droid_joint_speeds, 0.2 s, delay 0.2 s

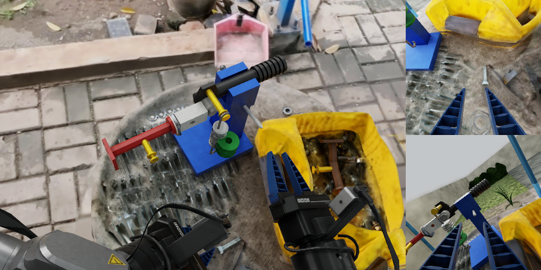R joints -60 -75 103 -126 63 74 76, 451 -166 161, 94 33 6, 30 -77 -56, 34. L joints -77 50 -86 -136 19 60 24, 332 -50 67, 51 -54 -67, -80 -59 -13, 32. Camera 94 1 849, 50 -5 -87, 3 -100 7

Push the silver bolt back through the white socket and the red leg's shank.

[-0.28, -0.04, 0.02, 0.31, 0.49, -0.53, -0.31, 0.61, 0.02, 0.02, 0.00, 0.00, 0.01, -0.02, 0.00, 0.68]
